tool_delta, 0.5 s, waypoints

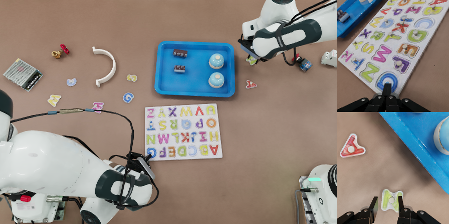R 342 1012 629, 1 100 -1, -73 1 68, 37. L -107 1021 201, 37 70 62, 56 36 -75, 0. Camera 1043, -3 93 35, 100 3 0

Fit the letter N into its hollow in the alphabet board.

R498505510499500501499 L486503506500498501499
